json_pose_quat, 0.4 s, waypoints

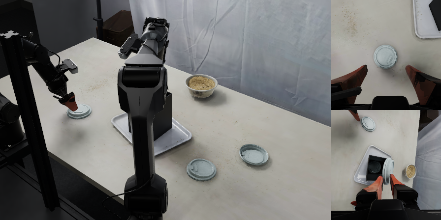R 330 -30 234, 30 37 -88, 91 15 38, 20. L 226 275 70, 34 -12 -93, -34 -94 0, 99. Camera -454 -725 834, 63 52 -57, 63 -78 -1
{"right": {"position": [0.330, -0.030, 0.234], "rotation": [0.006, 0.602, 0.760, 0.246], "gripper": 0.020}, "left": {"position": [0.226, 0.275, 0.070], "rotation": [0.033, 0.968, -0.167, 0.183], "gripper": 0.099}}

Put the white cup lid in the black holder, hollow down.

{"right": {"position": [0.334, -0.021, 0.176], "rotation": [-0.028, 0.661, 0.734, 0.154], "gripper": 0.016}, "left": {"position": [0.243, 0.271, 0.034], "rotation": [0.032, 0.968, -0.169, 0.183], "gripper": 0.100}}
